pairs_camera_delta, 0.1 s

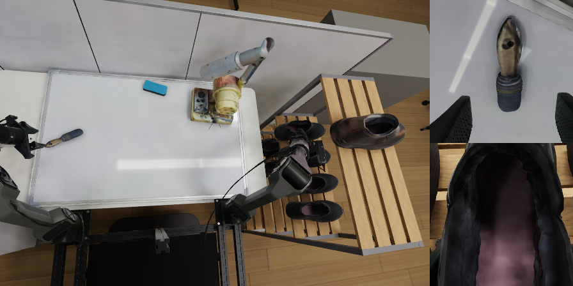R 414 45 1103, 40 21 89, 6 97 -25, 74. L -657 -14 862, 9 9 99, -51 -85 12, 55. Camera 1057, 24 -29 -93

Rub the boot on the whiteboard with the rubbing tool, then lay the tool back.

R: position x=+4 y=+7 z=+18 rotation rx=-1.4 ry=+0.0 rz=-0.4 grip=-41 | L: position x=+0 y=+0 z=+0 grip=-1
